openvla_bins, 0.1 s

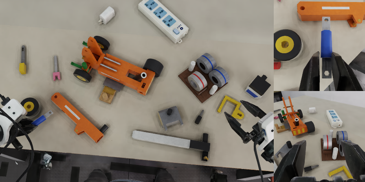R 243 47 802, -60 -67 44, 79 -58 19, 48. L -282 92 881, 49 -7 87, 67 66 -33, 14. Camera 935, 0 -32 -95

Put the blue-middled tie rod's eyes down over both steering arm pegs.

128 128 128 128 128 128 150 133 113 130 125 126 122 0
